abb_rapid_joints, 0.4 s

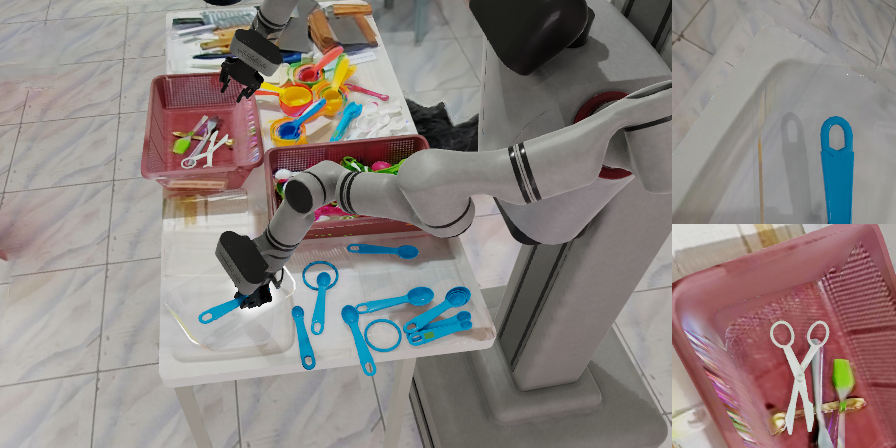R joints 34 64 -120 -81 -125 -63 147, 462 -425 158, 43 -18 -88, 79 -40 47, 31. L joints -76 -117 140 29 121 45 -259, 488 20 29, 39 -11 -92, 40 -88 27, 14. Camera 446 683 963, -12 -65 -75, -98 18 1
T_ROB_R: MoveAbsJ [34.3,64.2,-120.0,-80.6,-124.6,-63.5,147.1], vmax, fine, tool0;
T_ROB_R: g_MoveTo 31.0;
T_ROB_L: MoveAbsJ [-75.8,-116.5,139.8,28.9,120.6,45.1,-258.6], vmax, fine, tool0;
T_ROB_L: g_MoveTo 14.2;

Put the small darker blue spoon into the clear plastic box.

T_ROB_R: g_MoveTo 29.9;
T_ROB_L: MoveAbsJ [-75.7,-113.9,140.7,35.3,122.0,48.2,-263.0], vmax, fine, tool0;
T_ROB_L: g_MoveTo 24.8;
